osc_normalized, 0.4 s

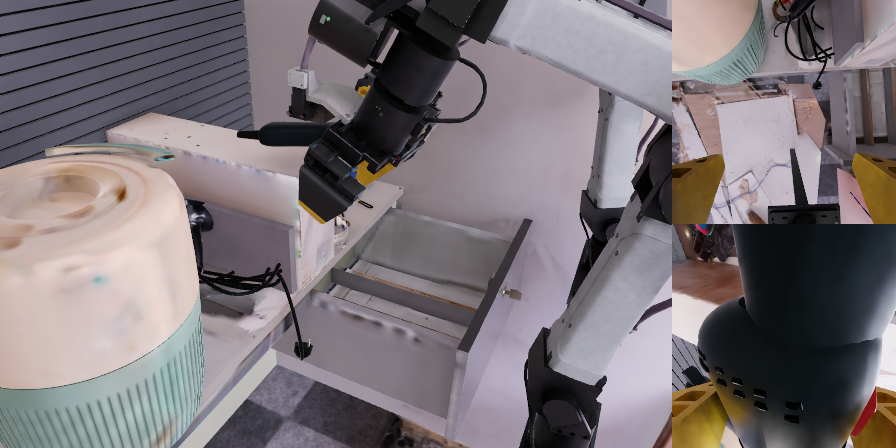R 354 -34 280, 42 21 -88, -90 -5 -44, 75. L 272 249 314, 46 -1 -89, -3 -100 0, 94. Camera 16 721 591, 42 -75 -51, -87 -49 0

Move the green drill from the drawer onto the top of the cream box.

[-0.001, 0.004, -0.001, 0.003, -0.009, 0.000, 0.29, 0.000, 0.000, 0.000, 0.000, 0.000, 0.000, -1.00]
